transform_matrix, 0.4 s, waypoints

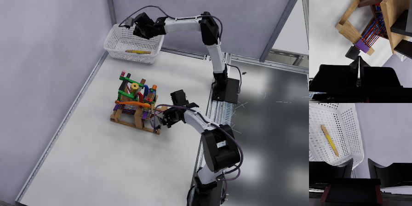R 493 -449 213, 52 -72 -46, -16 -61 77, 45. L 235 18 90, 55 -18 -82, 61 -59 54, 0. Camera 126 621 1074, 16 -55 -82, -96 -28 -1
right matrix: 0.836 -0.160 0.525 0.493 0.333 -0.612 -0.717 -0.449 0.436 0.774 -0.458 0.213; gripper: 0.045
left matrix: 0.576 0.608 0.547 0.235 0.790 -0.587 -0.180 0.018 0.211 0.535 -0.818 0.090; gripper: 0.000

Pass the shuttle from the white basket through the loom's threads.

right matrix: 0.856 -0.125 0.501 0.514 0.290 -0.687 -0.667 -0.447 0.427 0.716 -0.552 0.201; gripper: 0.044
left matrix: 0.578 0.611 0.542 0.234 0.789 -0.589 -0.177 0.019 0.211 0.529 -0.822 0.090
